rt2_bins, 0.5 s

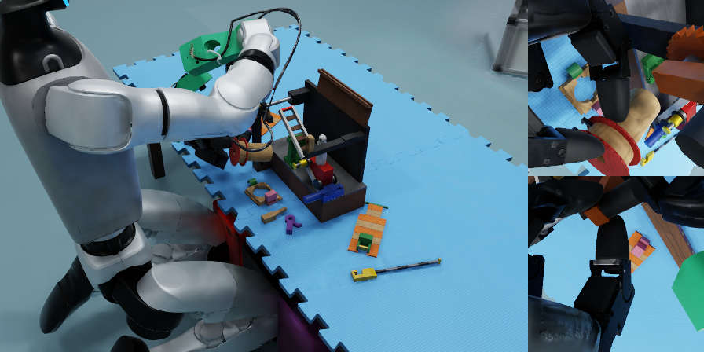R 315 63 176, -1 -20 -98, 8 98 -20, 12, tips 8 77 123, 4 99 117, -42 46 51. L 276 22 104, 1 -99 16, -95 4 30, 17, tips -4 -77 127, -5 -101 122, -46 -48 60. Camera -94 -681 655, 41 67 -62, 85 -53 0

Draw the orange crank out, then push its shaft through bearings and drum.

0 128 128 128 128 128 128 255 128 128 128 128 128 128 128 128 128 128 128 128 128 128 128 255 128 128 128 128 128 128 128 128 128
